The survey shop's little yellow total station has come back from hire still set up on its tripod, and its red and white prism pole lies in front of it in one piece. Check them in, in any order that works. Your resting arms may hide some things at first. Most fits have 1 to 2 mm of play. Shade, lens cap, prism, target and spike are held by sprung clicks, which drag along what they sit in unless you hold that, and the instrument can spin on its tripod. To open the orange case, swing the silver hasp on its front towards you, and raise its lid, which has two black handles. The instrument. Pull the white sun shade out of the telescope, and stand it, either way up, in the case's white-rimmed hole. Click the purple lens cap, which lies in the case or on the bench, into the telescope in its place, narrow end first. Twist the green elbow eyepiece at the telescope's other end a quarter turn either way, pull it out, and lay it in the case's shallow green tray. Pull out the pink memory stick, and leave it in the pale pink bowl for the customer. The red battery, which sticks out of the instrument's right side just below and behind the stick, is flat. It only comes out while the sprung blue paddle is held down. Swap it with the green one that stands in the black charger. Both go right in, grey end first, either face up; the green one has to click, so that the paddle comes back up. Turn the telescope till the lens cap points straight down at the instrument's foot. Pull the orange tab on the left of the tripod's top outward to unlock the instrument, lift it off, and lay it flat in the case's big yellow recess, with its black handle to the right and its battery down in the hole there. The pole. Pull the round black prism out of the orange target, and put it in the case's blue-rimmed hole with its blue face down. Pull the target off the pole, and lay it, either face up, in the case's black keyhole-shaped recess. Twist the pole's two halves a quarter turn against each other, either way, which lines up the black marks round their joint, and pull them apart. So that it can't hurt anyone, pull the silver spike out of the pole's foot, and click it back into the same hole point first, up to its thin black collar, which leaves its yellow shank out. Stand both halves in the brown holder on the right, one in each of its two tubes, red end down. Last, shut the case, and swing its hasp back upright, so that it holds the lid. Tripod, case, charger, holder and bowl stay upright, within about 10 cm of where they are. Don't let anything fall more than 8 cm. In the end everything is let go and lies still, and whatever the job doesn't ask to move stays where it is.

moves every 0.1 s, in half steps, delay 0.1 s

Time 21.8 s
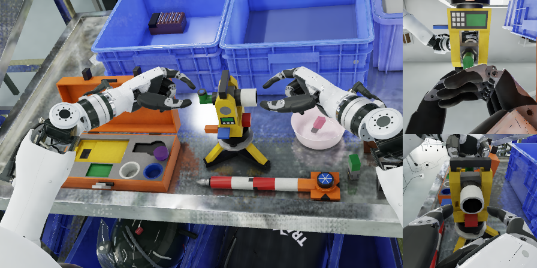C546 R502634396406527520520498598041e553654298 L464633403598494481519501598034e384648328

hold
hold
R496502506500494500500 L518506495498494500500
R490506510500488500500 L533514488498488500500
R481504511500492502500 L537514486
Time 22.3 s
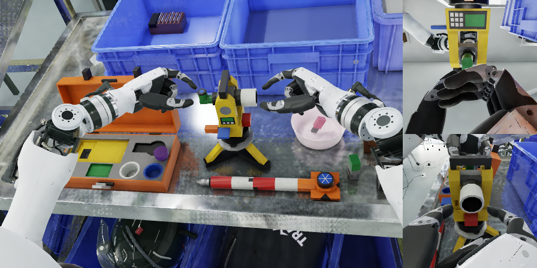C546 R502635396405528517518498598041e553653298 L466633402599494485515501599034e385649328

R470502507 L530514491
R468504504 L514508497
R474504501 L506504498
R486502501
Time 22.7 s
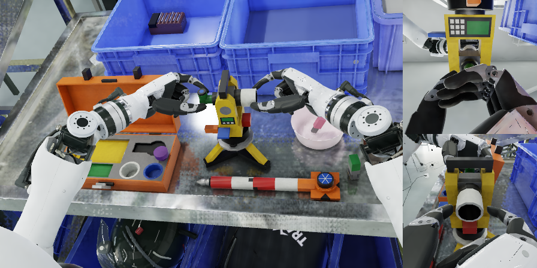C546 R497636398405527516516498599041e550654300 L471635401599494486514502599034e388652327

R494502500
R498500500500500500460 L500500500502500500470
R500500500500500500460 L500500500502500500470
R500500500500500500475 L500502500500500500490
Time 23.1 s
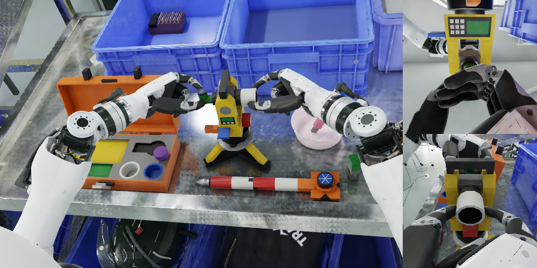C546 R496636398405527515516498599032e550654301 L471635401599494486514501599015e388652327

R500500500500500500475 L500502500500500500490
R500500500500500500475 L500500500500500500490
R500500504500492500490 L500500498500492500490
R500500508500484500490 L500500494500486500490
R500500510498480498490 L500502492500482500490
R500498510498482498490 L500502492500482500490
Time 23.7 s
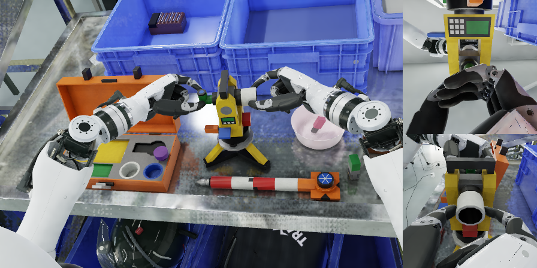C546 R496636398404526510510498599032e549652302 L471635400599494492509501600016e388654327

R510498506500490500490 L502502494500490500490
R520500503
R526500501
R532502502
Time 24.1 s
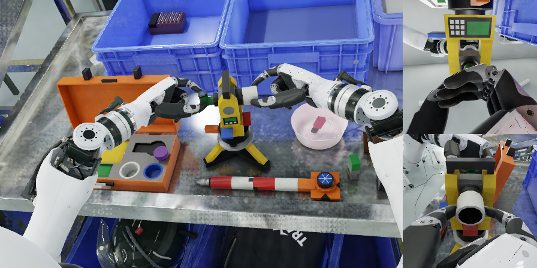C546 R497636399404527501501498600032e548648305 L471635399600494499501501600016e389657325

R536502502 L496502502
R532498500
R520494501
R510494502
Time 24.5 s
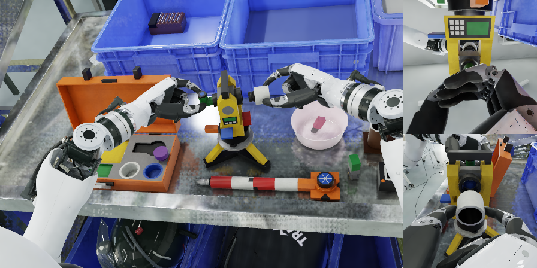C546 R502637399404527502501499600032e549647305 L471635399600494499501501600016e389657325

R502496500
R502496498
R502496498
hold
hold
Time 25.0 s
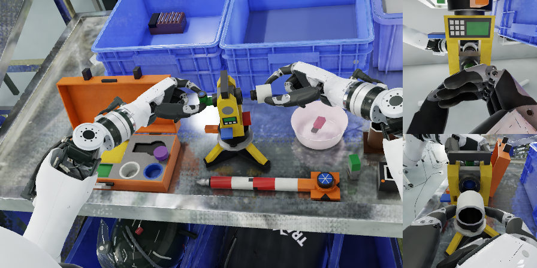C546 R503637400404527502502498600032e550647303 L471635399600494500501501600016e389657325

hold
R504496466500504500490 L500500500500500500520
R509494431500510500490 L500500500500500500520
R487508405498514496490 L500500500500500500515
R459516394496516496490 L502500500500500500505
R431514393498514496490 L478492497
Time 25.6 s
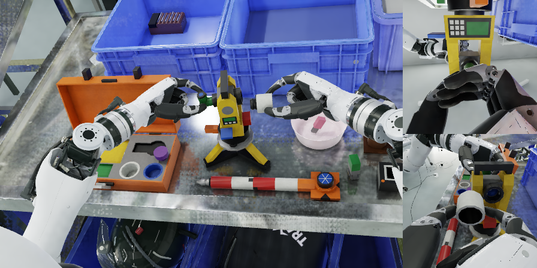C546 R501632386404526510510497599032e556654294 L471635399600494500501501600024e389657325

R421516400498514496490 L456484494500500498500
R421512430498508500490 L446486461499506484500
R422508456498502502490 L452498424497514472500
R453502480e492502508 L487512397494518464500
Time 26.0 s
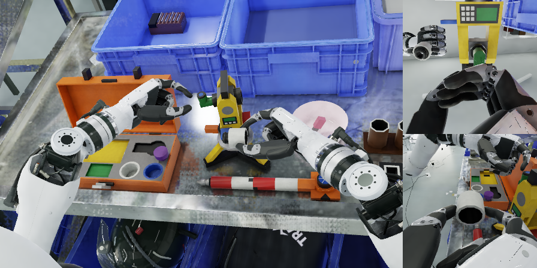C546 R487634370406528519519498598032e556663287 L463632394599486496505501600024e384660322

R478498491e512484501 L518514385494518462500e494588426
R506494504 L539514400494516468500e509570439
R504496504 L538512424495512476500
L524506459497506488500
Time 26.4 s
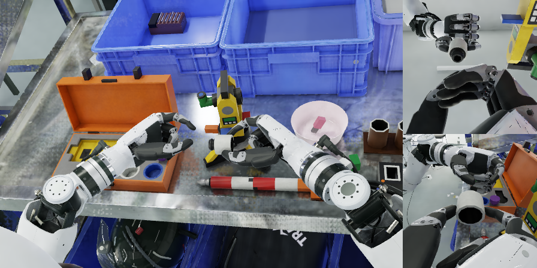C546 R483634368406527518519499598032e556663287 L466633374592464485516501599024e382674310

Re510488498 L509504486
Re512490497
R506498502
hold
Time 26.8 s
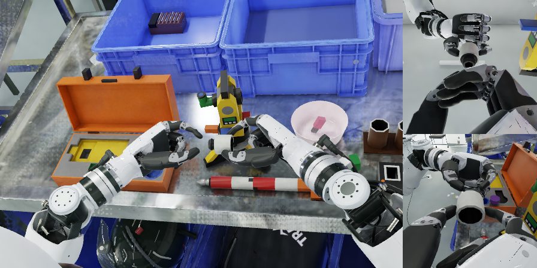C546 R483634368406527518519499598032e557662287 L468634370590460484518501598024e383678307

hold
hold
hold
hold
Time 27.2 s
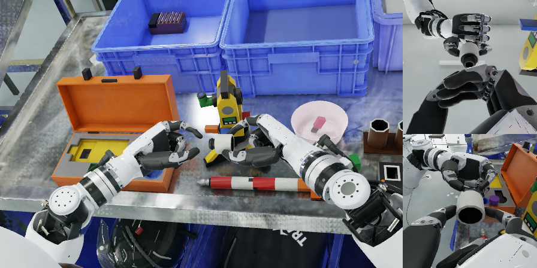C546 R483634368406527518519499598032e557661287 L468634370590460484518501598024e384678307

hold
hold
L518500495
L536502492500500498500
L540500490
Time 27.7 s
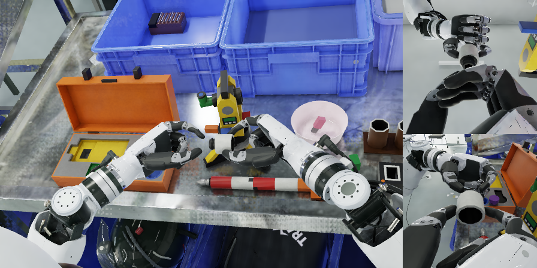C546 R483634368406527519519499598032e557661287 L470634370590460485517501598024e385678307

L530498495
L516498497
L506498500
L502498500500500500473
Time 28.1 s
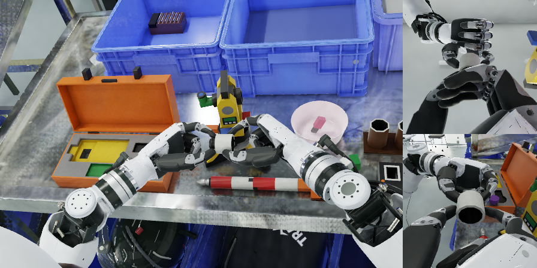C546 R483634368406527519519499598032e557661287 L475634369590459484518501598024e389679307

L500498500500500500473
L500498500500500500487
L500498500500500500487
L500498500500500500487
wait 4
R500500500500500500522
R500500500500500500522
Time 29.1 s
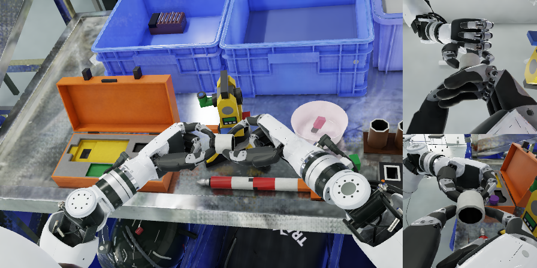C546 R483634368406527519519499598032e557661287 L475634369590460485518502598019e389679308

R500500500500500500517
R500500500500500500505
hold
hold
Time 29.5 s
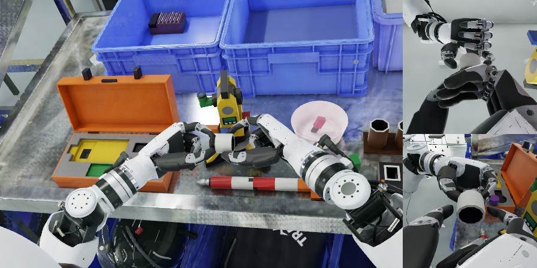C546 R483634368406527519519499598040e557661287 L475634369590460485518501598019e387677308

hold
R514496497 L473510511511502523490
R528492495 L443518521522504547490
R538492496 L422520534531502557490
R538496496e541464474 L423520532531502559490
R524500499e537462478 L424522534529500559490
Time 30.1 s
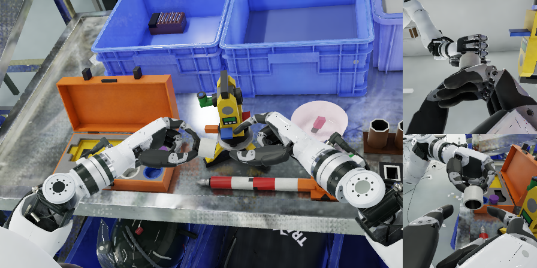C546 R487632367405526517517499598040e560659285 L465637372597491477522492597019e373666314

R522496505502506496500 L423520532529502559490
R508496504 L421522532529502559490
L421518532529502557490
Re516476495 L423518532527502557490
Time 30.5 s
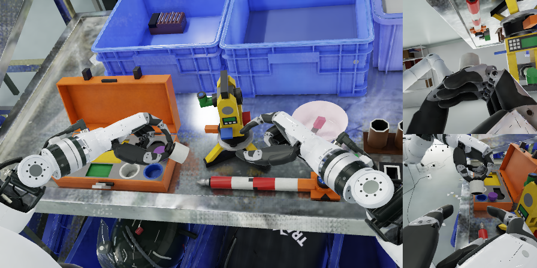C546 R489632367406527519519499598041e564655282 L453641377593530477529484594019e361650317

Re520472493 L423520530527502557490
R512492503 L423518530529502557490
L423520530529502557490
R498504500 L423524530529502557490
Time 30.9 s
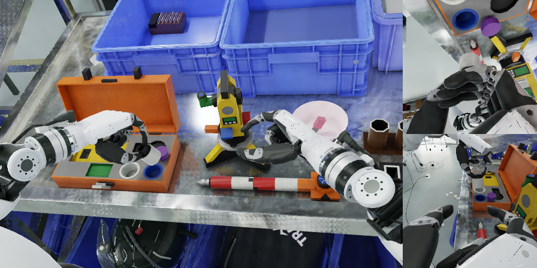C546 R490631367406528519519498598041e566652281 L436646383568572486541479589019e353635317

Re514478495 L423530528527502557490
Re516474493 L447546519518500539490
R508494502 L469560512511500523490
L484544503504500510490
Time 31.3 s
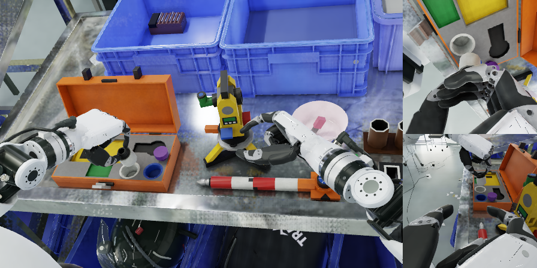C546 R490632367406528519519498598041e568650281 L425653388541591499549479585019e351630316

R498504500 L490520498
L494502500
L494502502
L496502502
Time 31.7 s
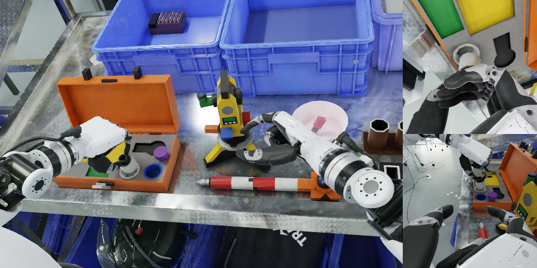C546 R489632367406528519519498598041e568650281 L424657387539592500550479584019e350632315

hold
hold
hold
L496504500
L496510500
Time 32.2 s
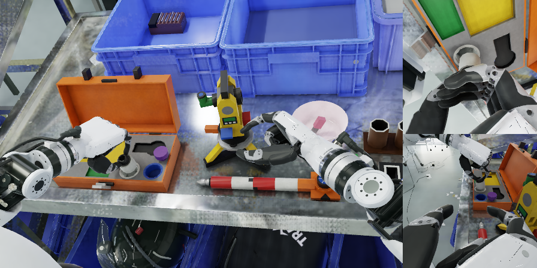C546 R490632367406528519519498598041e568649281 L423658388539592500550479584019e350632315

L498512498498500500490
L500514496
L500514496496500500490
L502516496
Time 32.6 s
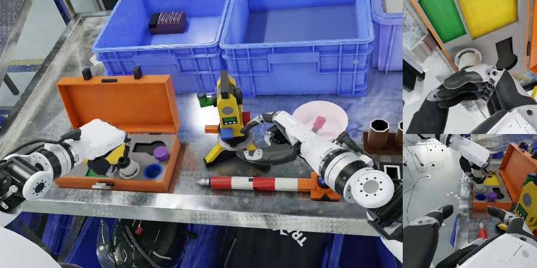C546 R490632367406528519519498598041e568649281 L423659388539592500549480585019e350632314

L502514500486500503490
L504512504476502505490
L502510508472500507490
L504506510474500505490
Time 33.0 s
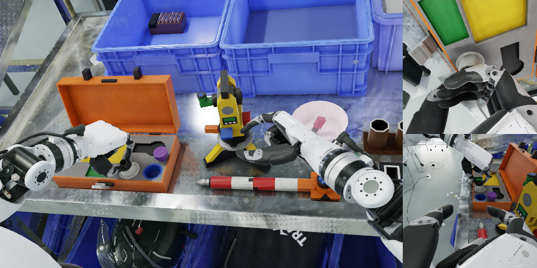C546 R490632367406528519519498598041e568649281 L423662388537592489550490586019e352632317

L504502506484500503490
L504498504
hold
hold
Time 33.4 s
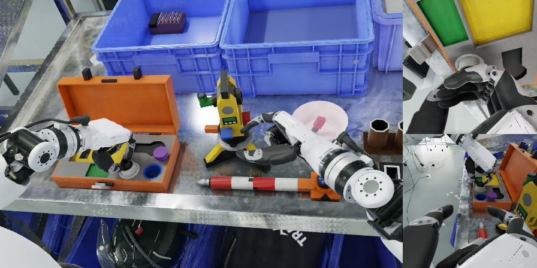C546 R490632367406528519519498598041e568649281 L423662389535591480550500587019e356630320

hold
R475510477499496486500 L502508500
R450520454499492472500 L502516500
R424522466502486458500 L502520500
R414526492504484450500e468432586 L500520498
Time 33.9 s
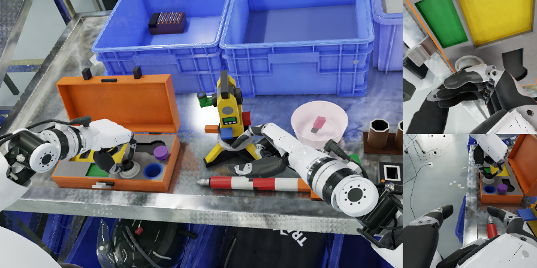C546 R485636363409537516517499599041e568648282 L423663389536591480550499587019e356630320

R407514521505482448500e453406604 L500514498
R416496544511482447500 L500508498
R410496550509480447500 L502504498500500500520
R406498551507480448500 L502504498500500500520
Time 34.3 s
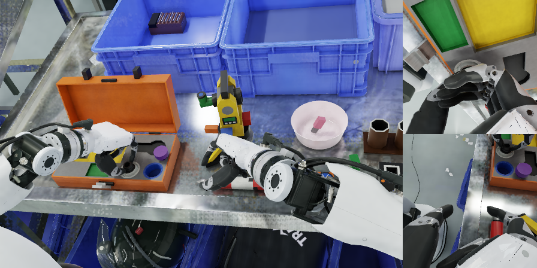C546 R468649366432573504503498600041e557630302 L423665389536591481549499587019e356631320

R405494561509480447500 L500502498500502500515
R399504561507480448500 L500500500500500500505
R408508575506482452500e338394548 L498476500
R418508588504482458500e331418530 L498454500502500498500
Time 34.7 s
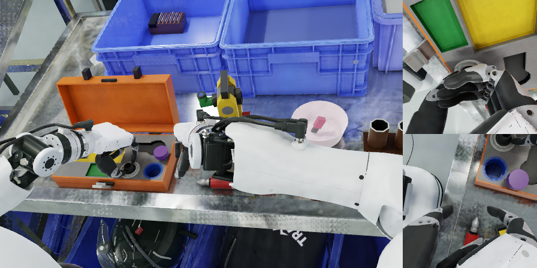C546 R454655379464593499491498600041e534609316 L423665389535591480550500587027e355631319

R438492583507486470500 L494436504523496485500
R451498566505490478500 L486436505539492474500
R469504532501494488500 L478450501545492470506
R478502505 L476456501544490468506
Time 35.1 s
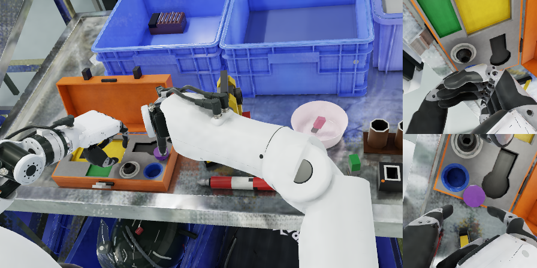C546 R447656394483598499484499599041e511601320 L423655390545589495546482587027e351631316

R490502494 L476462501544490468508
L476462501544490468507
L478464499544490468509
L478466501544490468507
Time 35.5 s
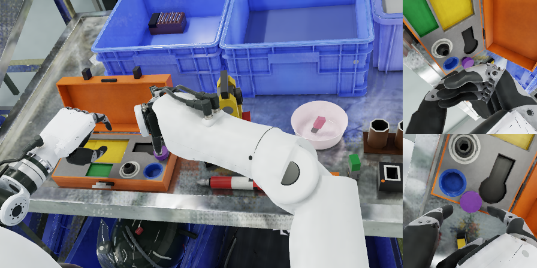C546 R444656395484599499483498599041e507601321 L419643391566568531529439574034e341639303

L480466501544490468508
L482466501544490468507
L486464501544492466505
L484466505544492466500
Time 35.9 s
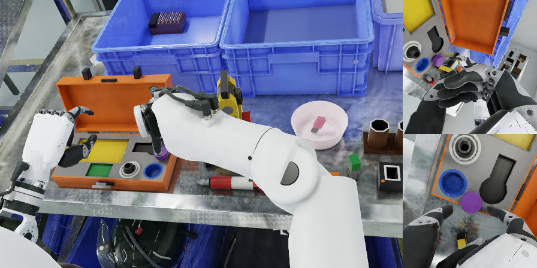C546 R444656395484599499483498598041e507601321 L415635391575541552510415552040e340648296

L490484502525494481500
L498502502506498494500
hold
hold
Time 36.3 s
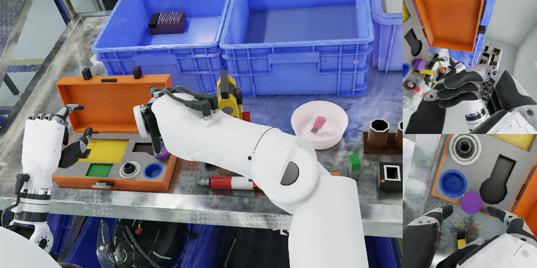C546 R444656395484599499483499598041e507601321 L413632392577519561495406535040e344656295

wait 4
R502506504 L499482486
R502512508 L497462474
R500528506 L495460474
R496538502 L495468480
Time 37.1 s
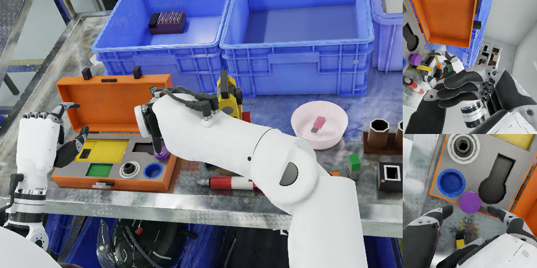C546 R444658396484599499482498598041e507602321 L413627389577518561495406535040e342655295

R494538498 L497482488
R494532498 L498490496
R498520498
R500510500
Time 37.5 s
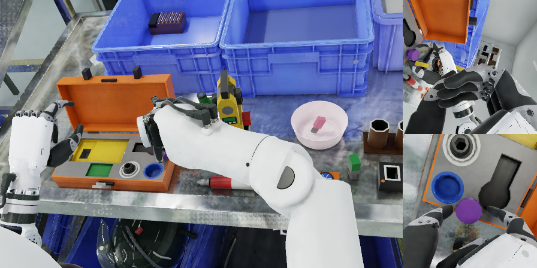C546 R443663395484599499482498598041e506605322 L413624387577518561495406534040e341653294

R502504502500500500460
R502502502500500500460
R502502502500500502477
R502502502500502502477
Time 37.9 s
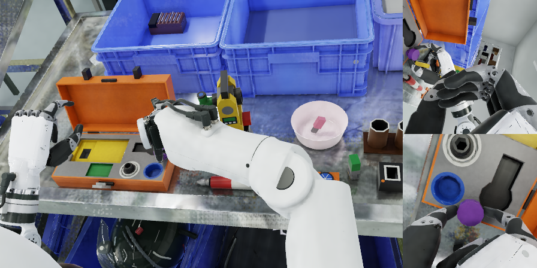C546 R443664395484599499482499598030e506605322 L412624387577518561495406534040e341653294

R502502500498502500477
R502490500
R500480498
R498470500
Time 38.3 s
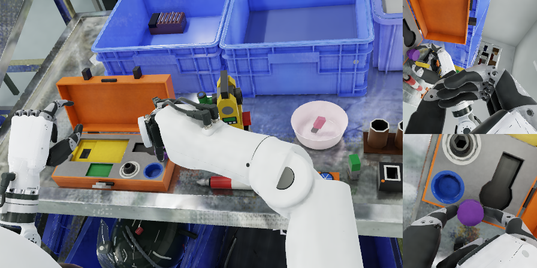C546 R443663395484599498483500599030e506605322 L412624387577518561495406534040e341653294

R498466500
R505452472500500510490
R509440443501502518490
R530426426501504522490
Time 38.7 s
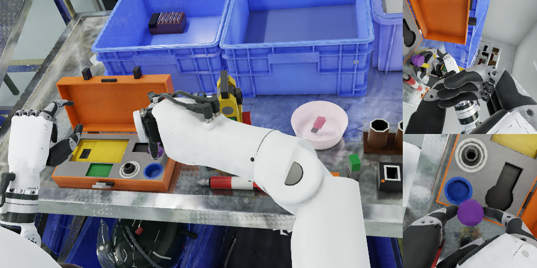C546 R442656391480598497482499598030e511601320 L412624387577518561495406534040e341653294

R538418418499504526490
R561418431500506540490
R582426448498510550490
R607454479493512556490
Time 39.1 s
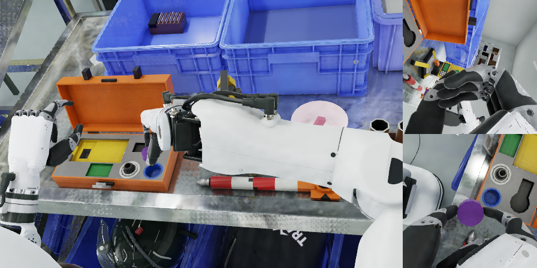C546 R445642375461592497482496598030e529598316 L412624387577518561495406534040e341653294

R612470499493512558490
R617480512493514560490e618572424
R613484513491512561490e598568419
R613480515493512558490
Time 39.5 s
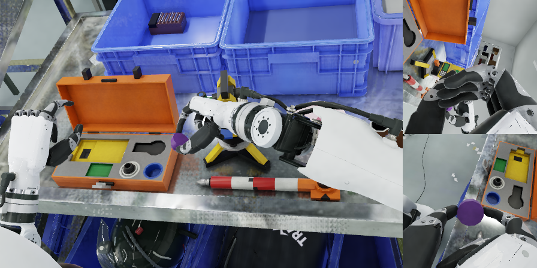C546 R464630372423564496490493599030e557613302 L412624387577518561495406534040e341653294

R611484515493512558490
R611494523491510559490
R610502533491510559490
R601526561490510551490
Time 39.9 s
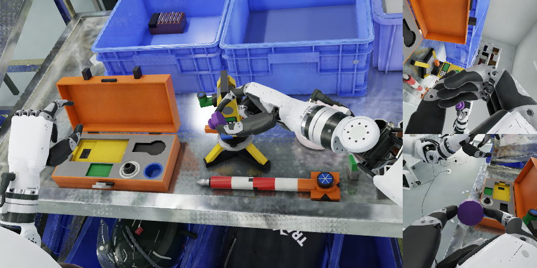C546 R481624374405530498495493600030e568623291 L412624387577518561495406534040e341653294

R590546584492508542490
R567558597494506534490
R547562602493502530490e427570572
R498546574495500520490e431554561
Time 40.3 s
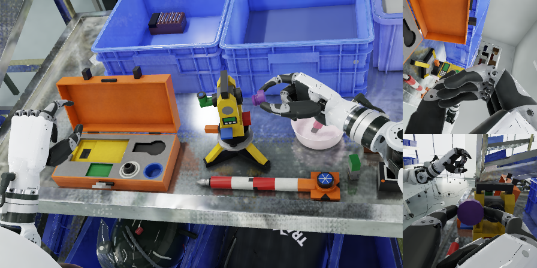C546 R502630391400497503503497600030e564635294 L412624387577518561495406534040e341653294

R452540544495500512490
R455514516
R482502505
hold
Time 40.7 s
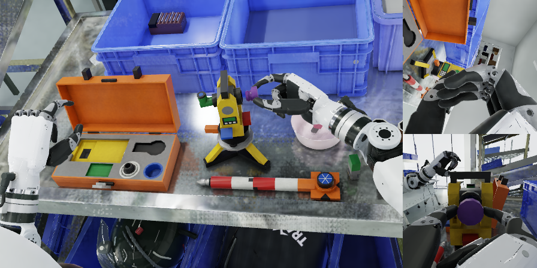C546 R498636399401489503503499600030e555642301 L412624387577518561495406534040e341653294

hold
hold
R502498502 L542510498506498502500
R504496502 L584518496512496503500
R504496500 L626528494514500501500
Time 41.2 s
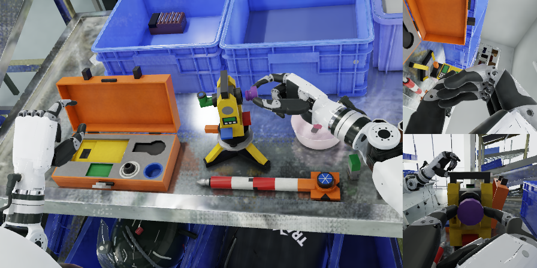C546 R498636399401489503503499600030e555642302 L417625387575517564495405531040e345655297

L636528495516498501500
L644530493518498503500
L644530493518498503500e632568538
L642528497518498503500e641566521
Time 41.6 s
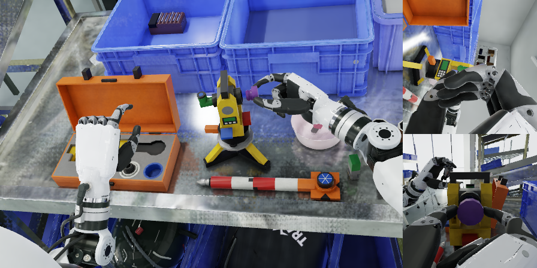C546 R498636399401489503503499600030e555642301 L439630387573512567497402521040e361665308

L640536505514498501500
L606526529508500502500
L571512551504500500500
L528502537e554510501
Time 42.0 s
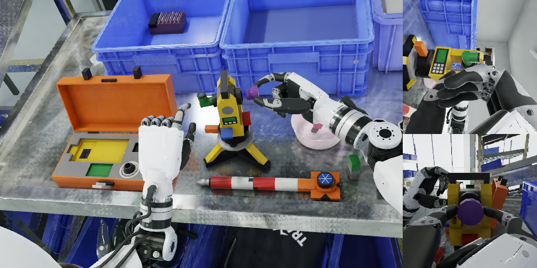C546 R498636399401489503503499600030e555642301 L466636391572506569499400510040e388674312

L512498509e528514491
L500504500
L502506500
L502504498
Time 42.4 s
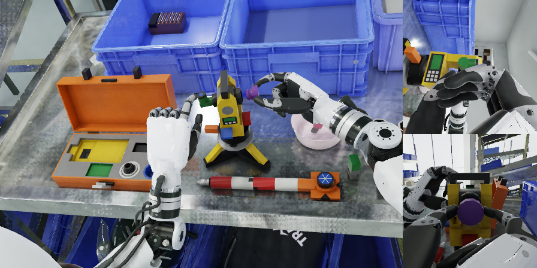C546 R498636399401489503503499600030e556642301 L468636394572505570499400509040e394675312

hold
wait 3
L507502518
L512502533
L512496535
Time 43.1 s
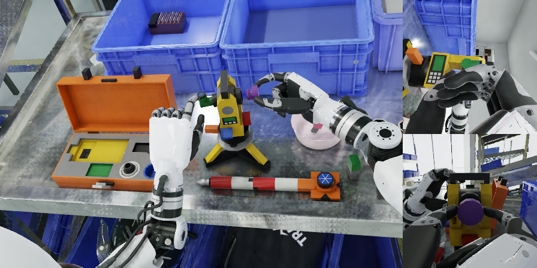C546 R498636399401489503503499600030e556642301 L469637395572506570499400509040e395675312

L511494527
L507496514
L502496504
L498496502502500500460
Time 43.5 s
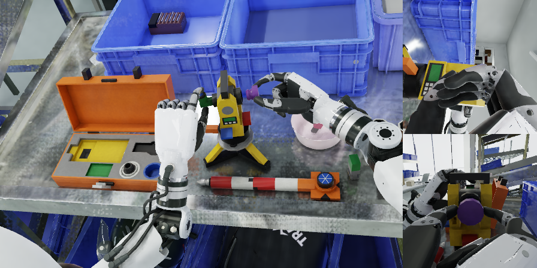C546 R498636399401489503503499600030e556642301 L471637400572506570499400509040e399673314

L498496502500500500460
L500496500500500500475
L500496500500500500475
L500498500500500500475
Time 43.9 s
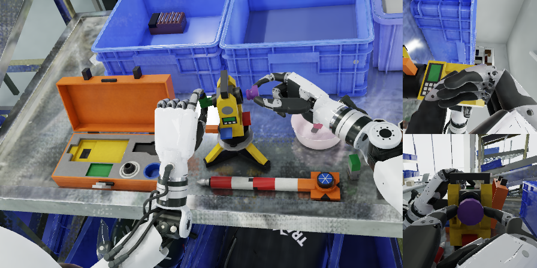C546 R498636399401489503503499600030e556642301 L471637400572506570499400509031e399673314

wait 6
R496498500502502498490
R492498500502504496490
R490500500
R488502501
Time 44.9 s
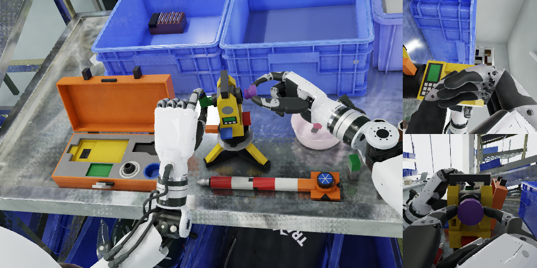C546 R497635399401490505505498600030e556641301 L471637400572506570499400509031e399673315

R486504501
R484504501
R488504501
R494504500
